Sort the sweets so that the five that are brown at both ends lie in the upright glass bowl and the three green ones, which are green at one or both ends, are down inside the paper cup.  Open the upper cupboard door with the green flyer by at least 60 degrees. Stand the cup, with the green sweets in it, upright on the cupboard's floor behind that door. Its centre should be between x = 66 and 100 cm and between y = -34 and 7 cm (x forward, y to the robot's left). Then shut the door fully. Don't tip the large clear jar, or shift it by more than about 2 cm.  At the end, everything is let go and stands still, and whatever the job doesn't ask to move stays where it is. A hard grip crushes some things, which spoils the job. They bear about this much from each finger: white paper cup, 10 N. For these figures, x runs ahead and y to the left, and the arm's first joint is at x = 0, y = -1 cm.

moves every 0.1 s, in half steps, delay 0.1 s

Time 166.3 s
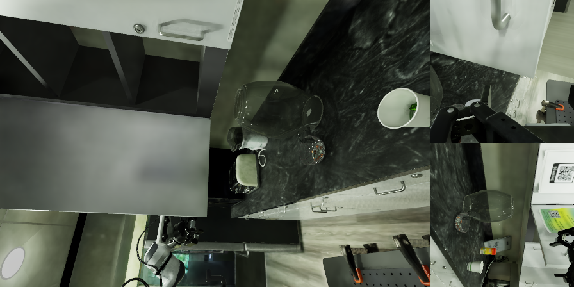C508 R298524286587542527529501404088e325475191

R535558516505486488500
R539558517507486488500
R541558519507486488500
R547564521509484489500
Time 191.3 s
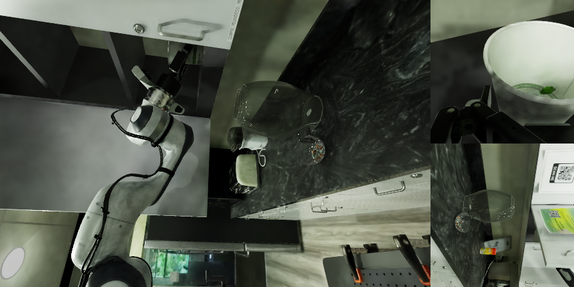C508 R388498401547543578586500448087e358474236

hold
hold
hold
R487492483
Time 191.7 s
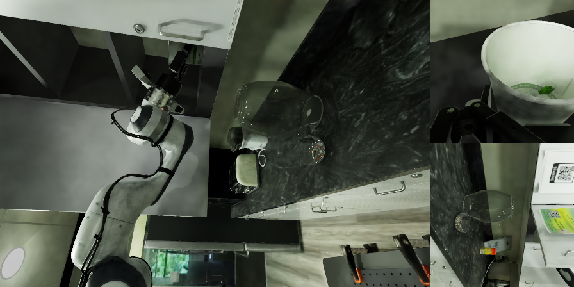C508 R388498401547543577585500448087e358474236

R478482467
R466470444
R459462421
R458468411
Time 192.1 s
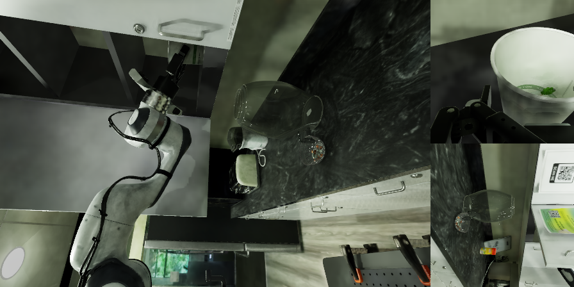C508 R385493399547541578586500448087e357473232

R458476397494500502500
R459482389492498501500
R461486383490498501500
R470494402492498499500
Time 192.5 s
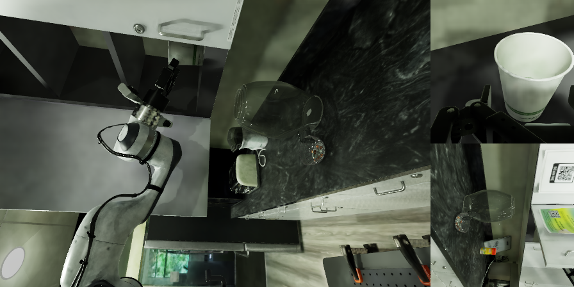C508 R378487388547541578585502448087e352470222

R472496400490496499500
R475500394490496501500
R475498386488494503500
R484500401490496501500
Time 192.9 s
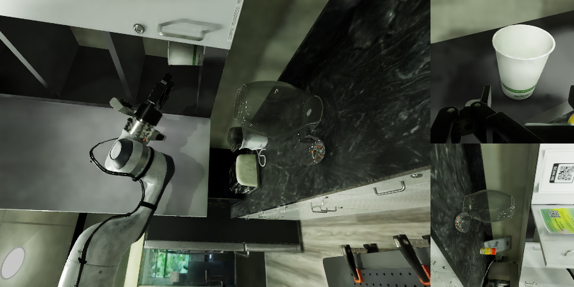C508 R374484377546543578586501449087e348469211

R485498397490494501500
R483498395490494503500
R479498386490492505500
R484500405492494503500
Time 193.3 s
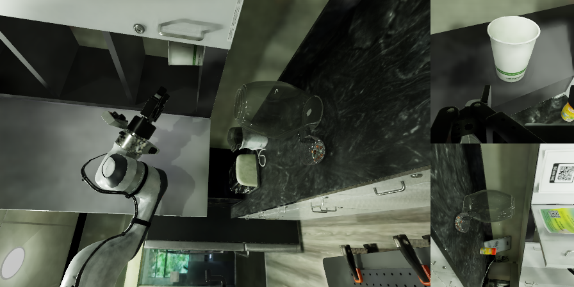C508 R371481366545546577586500450087e345470200

R482498401492492503500
R480500399490492503500
R477498390490492505500
R482500409492492505500
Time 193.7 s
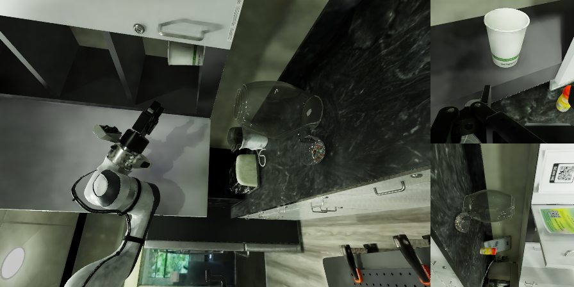C508 R367478354543549576587499451087e344471190

R480500407492492505500
R478502402492490505500
R473502396492490505500
R478504412494490504500
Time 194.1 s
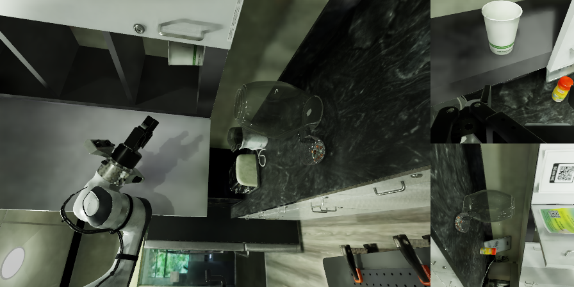C508 R364475343542551575587499451087e344474180

R476506410494490504460e523534419
R474508408494488506460e527536420
R468506402492488505460
R475508418494488506460
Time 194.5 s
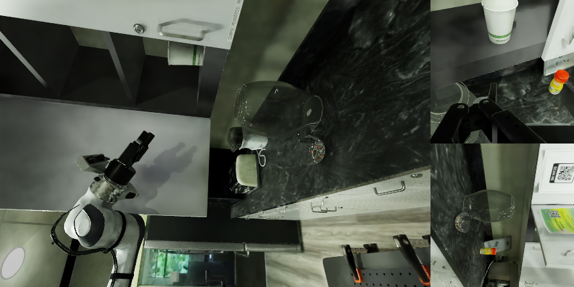C508 R359473331541552575588499452065e345478170

R471508418494488506460
R467510416494488506460
R462510409494488506460
R467512424496488504464
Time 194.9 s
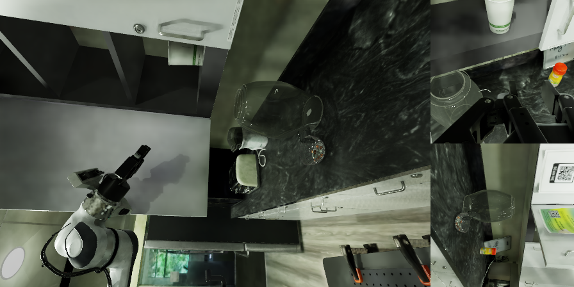C508 R355471320539554575589499454026e347483162

R461512421496488504474
R457514419496488504484
R451514413494488504494
R461514427496488502500
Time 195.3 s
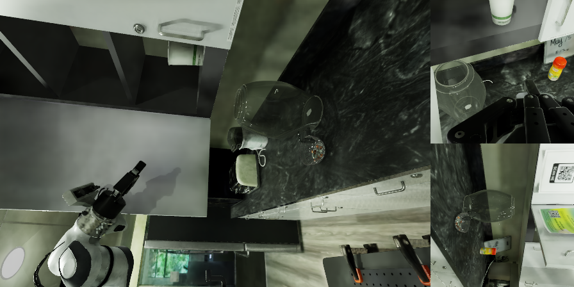C508 R349470309538554575589500455000e348488156

R461514427496488502500
R457516425496488502500
R451516419496488504500
R458514433496488504500e527540462
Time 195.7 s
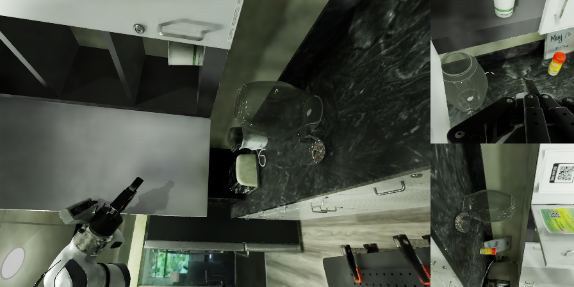C508 R342469299537554575590499457000e350493150

R458514429496488504500e529540462
R454514429496488504500
R447514422498488504500
R456512437498490506500
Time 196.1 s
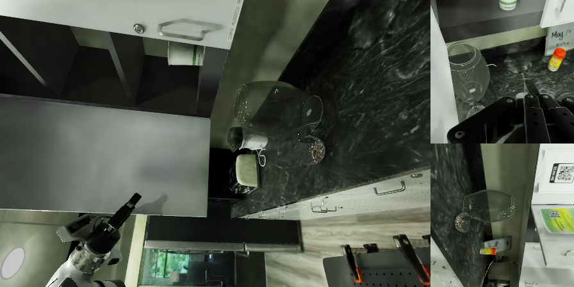C508 R336469289535554576591498459000e352497146

R448510441498494506500
R437506444497496508500
R425502443497498508500
R439500456498498506500
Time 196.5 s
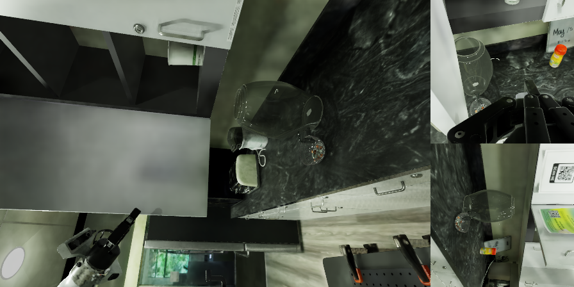C508 R328469280535554576591498459000e352501143

R434496470496502506500
R425494483495506508500
R412492490495508508500e456464531
R428492499495508508500e460464532
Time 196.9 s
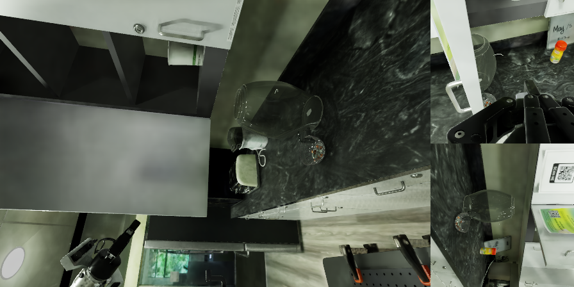C508 R317468275538553576590498457000e349500143

R427490519494510508500
R426488533491510509500
R417484543491512509500
R433486538492510507500
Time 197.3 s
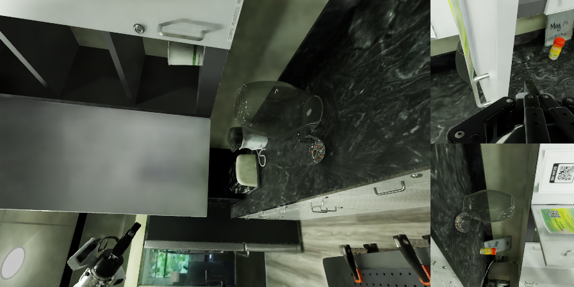C508 R306467276542553573587499451000e342496148

R451488549494508508500
R466490554494504508500
R476492555494502508500
R481494549494500508500
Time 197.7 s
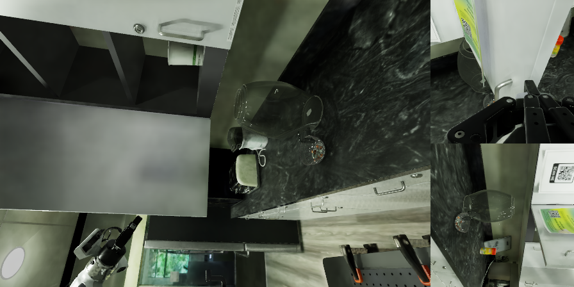C508 R301466283546555570585498447000e335490155

R481494543495500508500
R486492535498498506500
R490492529498498506500
R494492528
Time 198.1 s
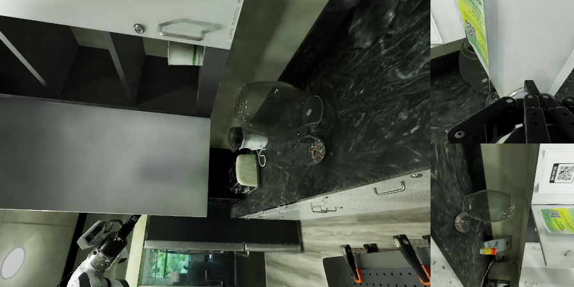C508 R299466288546556569584498446000e333487160

R496492528
R496492530
R496492530
R494492526
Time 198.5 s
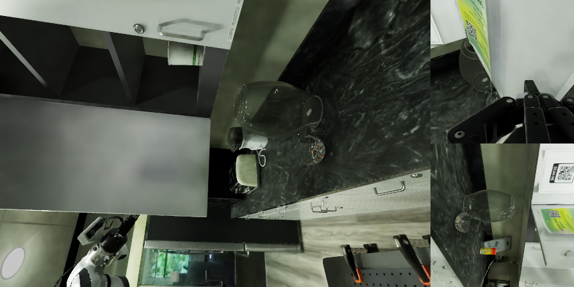C508 R300466291546558568584498445000e332486161

R495490520
R493490516
R493490514
R495490514
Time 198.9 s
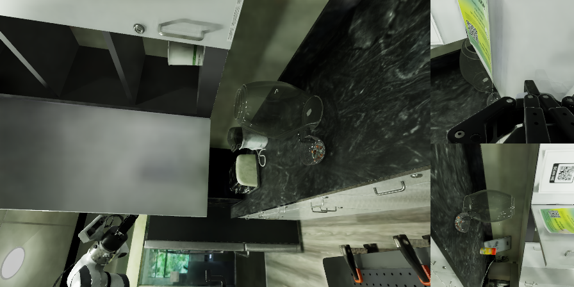C508 R300466292545558568584498445000e332485162

R495490514
R497492512
R497496508
R498500504
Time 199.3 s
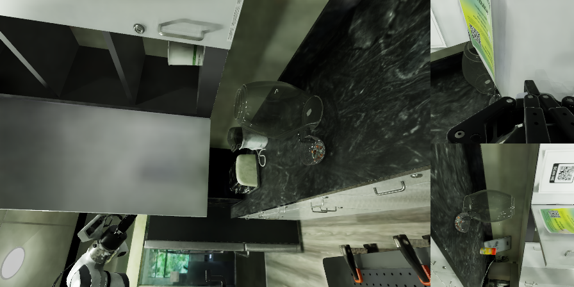C508 R299465293545557569584500446000e332485163

hold
hold
hold
hold
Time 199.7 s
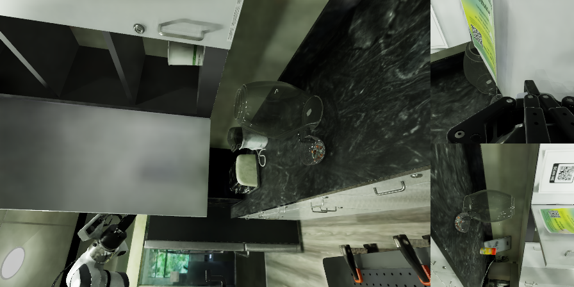C508 R299465294544557569584500446000e332485163

hold
hold
hold
hold
hold
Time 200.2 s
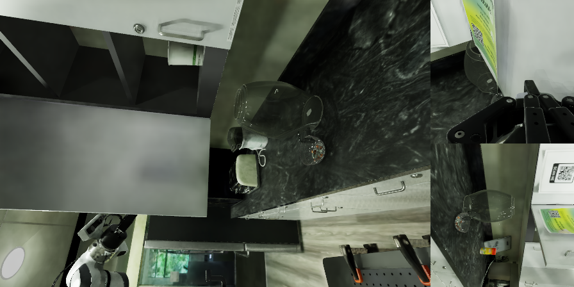C508 R299465294544558569585500447000e332485163

hold
hold
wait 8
R518502497
R536502496
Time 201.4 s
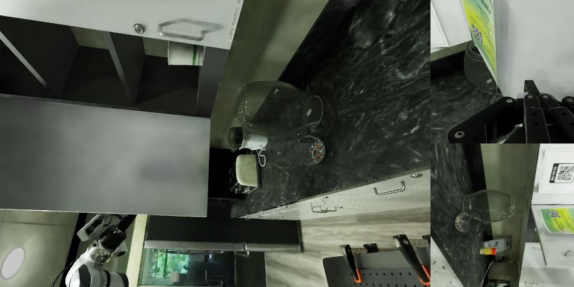C508 R299465293544558569585500447000e332486162

R565502494
R581506491
R573508493
R578510497
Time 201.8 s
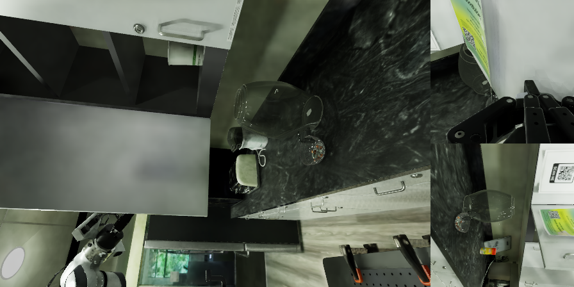C508 R309463293544558568584500446000e334487160

R582512499
R592512502
R572512501
R576512505
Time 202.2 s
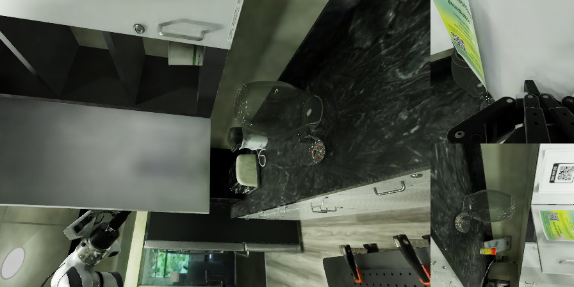C508 R320463293543559569585501447000e337489156

R580512509
R591512514502500494500e549506483
R575512513502500494500e545504487
R577514517
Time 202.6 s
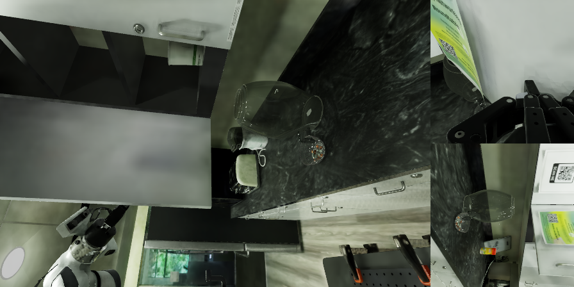C508 R332463294543558569584502446000e340490154

R577514523
R586514528
R571514523
R572514529
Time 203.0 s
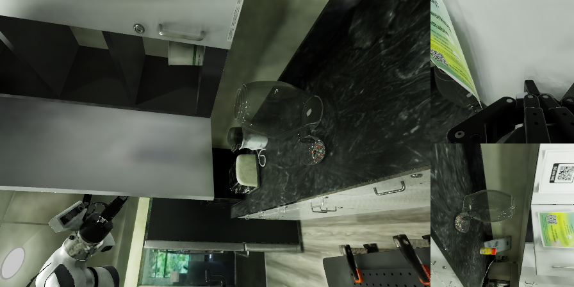C508 R344463297543558569584502446000e343490154

R572514535498498494500
R580514541498498494500
R564514536
R563514546
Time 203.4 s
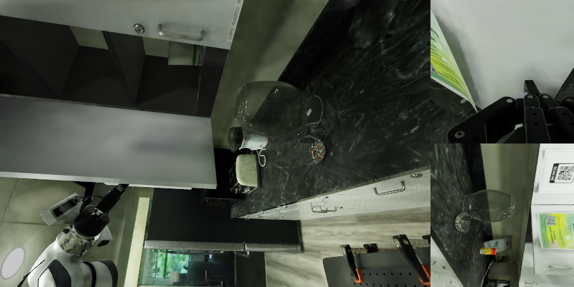C508 R355463300543557570584502446000e345489154

R563514554
R570514565e536470534
R557514556e534472532
R558514564
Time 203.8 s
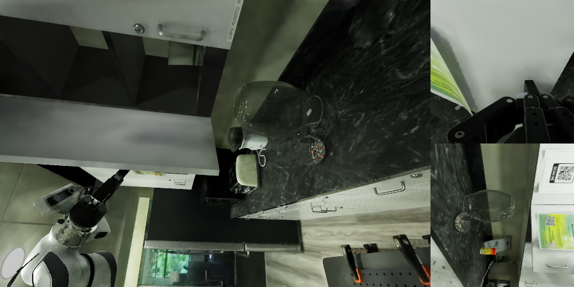C508 R366463305543557570584502446000e347487156

R556514570496496496500
R559512578496496496500
R544512567496496496500
R543510575496498496500
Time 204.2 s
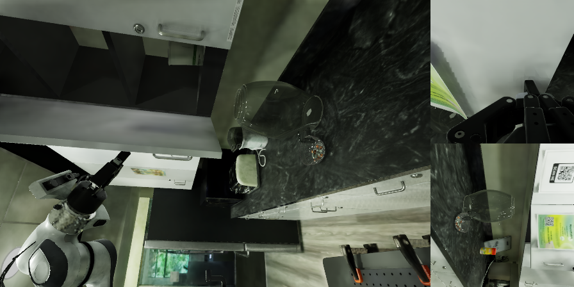C508 R376464312543557570584502446000e349484160

R543508581496498496500
R548506591496498496500
R537506581496498496500
R539506587494498496500
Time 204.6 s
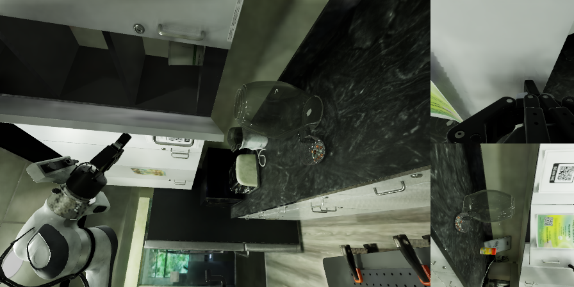C508 R383464320543557571585503447000e351480166

R538506593494498496500e535460580
R544504603496498494500e536460589
R530506590496496494500
R526506598496496496500
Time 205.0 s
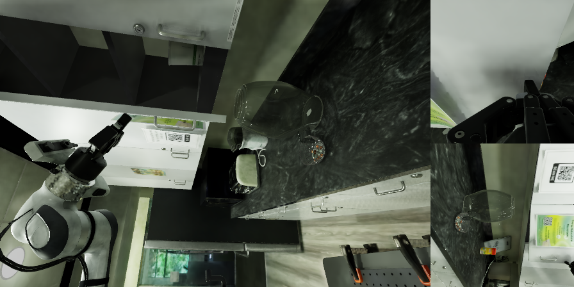C508 R392464328543557570584503446000e353476174

R521506604494496496500
R519504605496496496500
R521506616496496496500
R518508623496496496500
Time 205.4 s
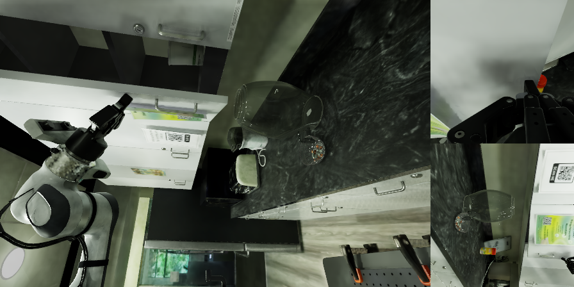C508 R398464338543557570584502446000e356473183

R507508609496496496500
R503510608494496498500
R499510610496496498500e522486602
R495510608496494500500e520488601
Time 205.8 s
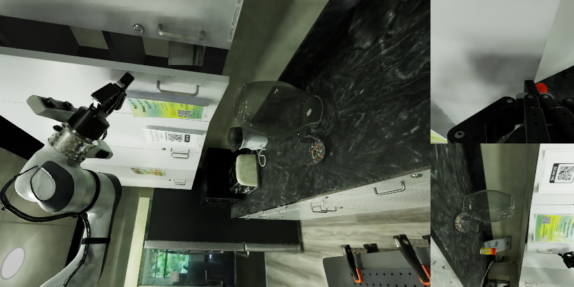C508 R403464349544556570584501446000e357470193

R491510608496494498500
R484510587496496498500
R477510579496496498500
R473512572496494498500
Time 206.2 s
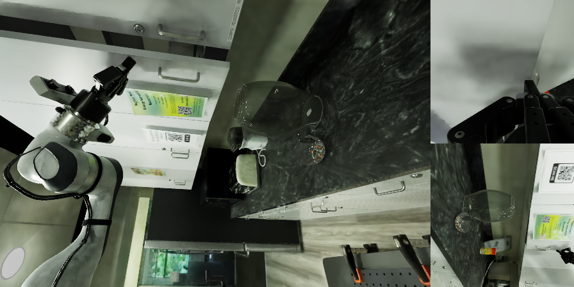C508 R407463357544556570584501446000e359469202

R471512570496494498500
R472512568496494498500
R470512560496494498500
R468514558496494498500
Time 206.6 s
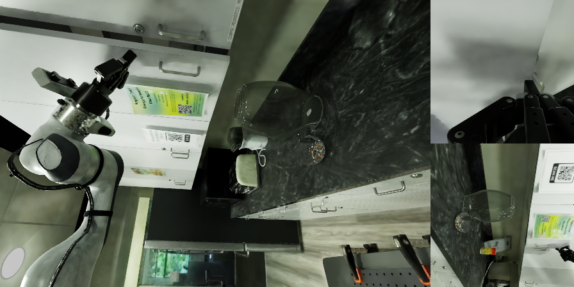C508 R408463361544557570584501446000e359469206

R468514556496494500500
R467514552496494500500
R465516550496494500500
R463516548
